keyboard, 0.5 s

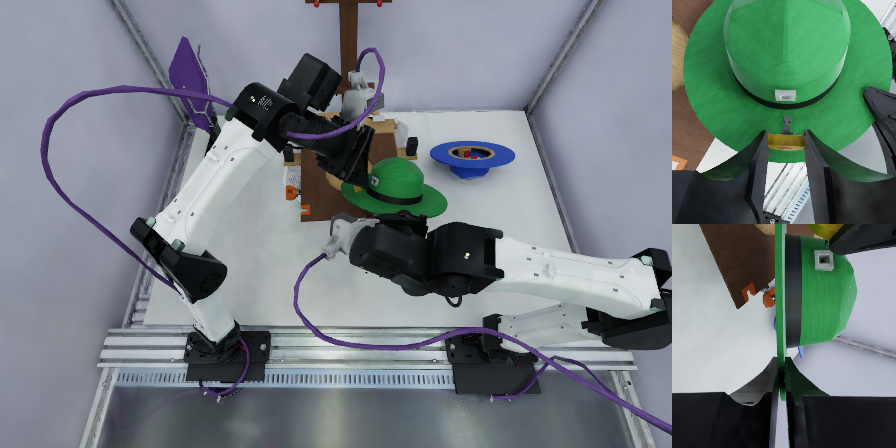R 103 555 311, -17 52 84, 14 -83 54, 4. L 26 533 386, 69 71 16, 56 -38 -74, 28. Camera 842, -3 88 47, 100 4 0

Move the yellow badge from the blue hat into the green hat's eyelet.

R> x4 L> d7 f3 w1 x28
